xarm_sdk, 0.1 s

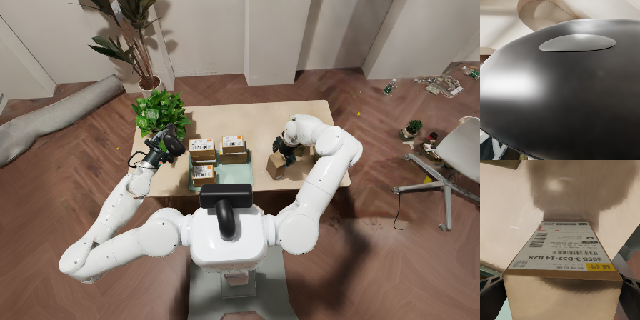R 435 -223 133, -5 21 -98, -89 -46 -6, 81. L 442 267 345, 89 -46 7, -22 -54 -81, 50. Camera -199 -46 1256, 49 1 -87, 0 -100 -2
right.set_servo_cartesian([435.2, -222.6, 133.3, -176.6, 12.2, -61.7])
right.set_gripper_position(839)
left.set_servo_cartesian([441.9, 266.8, 345.0, -85.4, -35.2, -120.1])
left.set_gripper_position(523)

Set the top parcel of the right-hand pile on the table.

right.set_servo_cartesian([431.6, -221.2, 120.1, -180.1, 12.2, -61.4])
right.set_gripper_position(850)
left.set_servo_cartesian([441.8, 266.9, 344.9, -85.4, -35.2, -120.0])
left.set_gripper_position(48)
